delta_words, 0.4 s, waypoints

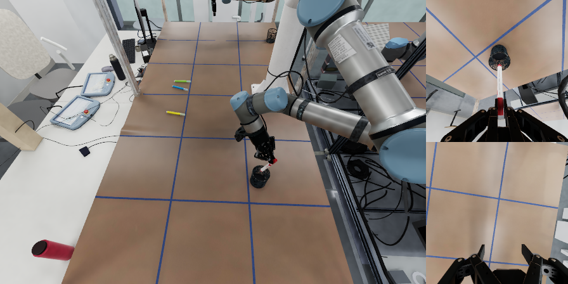R -1 756 1937, 2 100 7, -10 -6 99, 87. L 245 738 427, 51 77 -39, 61 0 79, 14. Camera 989, -1 81 58, 100 1 0

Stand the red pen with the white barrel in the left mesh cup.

R open 1 L left 6 down 80 away 4 tipaway 0 close 14
